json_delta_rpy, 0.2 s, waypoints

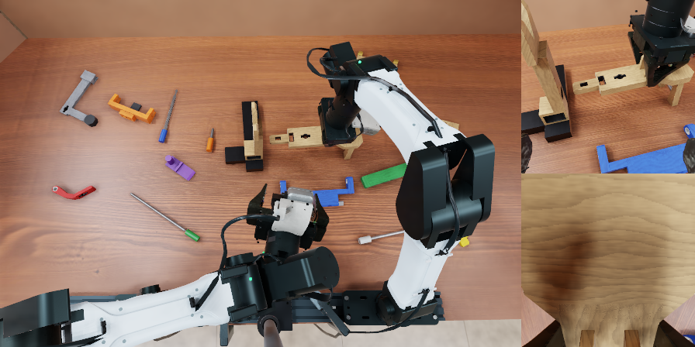R 390 -135 78, 0 7 -100, -100 -6 -1, 48. L 213 -27 190, 91 -19 -38, -21 -98 -2, 94. Camera 62 30 787, 31 0 -95, -1 -100 0

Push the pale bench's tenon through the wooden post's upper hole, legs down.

{"right": {"position": {"x": -9.1, "y": 7.1, "z": 1.0}, "rotation": {"roll": 1.4, "pitch": 0.9, "yaw": 0.1}, "grip": 0.38}, "left": {"position": {"x": 0.1, "y": 0.1, "z": -0.2}, "rotation": {"roll": 0.0, "pitch": 0.1, "yaw": -0.1}}}
